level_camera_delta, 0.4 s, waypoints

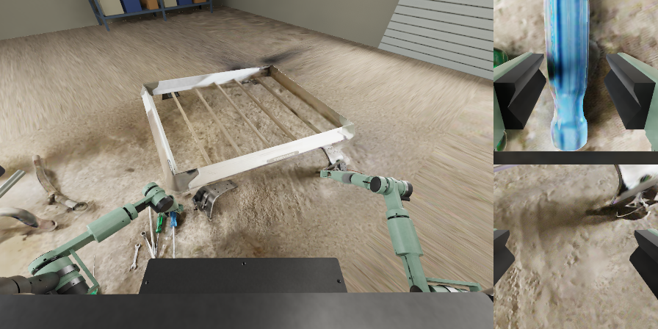R 419 744 622, -2 69 72, 100 5 -1, 75. L -361 917 494, -6 97 24, 97 0 26, 43. Base. Camera 957, 1 74 67, 100 -1 0

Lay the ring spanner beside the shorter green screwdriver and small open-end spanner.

R500500500500500500500 L471449460494487497496 B500500499
